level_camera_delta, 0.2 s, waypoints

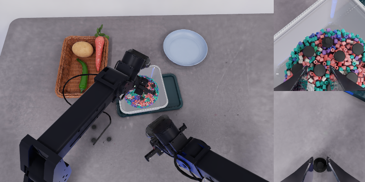R 74 740 139, -28 89 37, 80 0 61, 15. L -2 677 333, 25 87 43, 86 0 -50, 24. Camera 774, 0 92 40, 100 0 0

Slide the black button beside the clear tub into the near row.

R501501501500500499485 L500501499500500500499
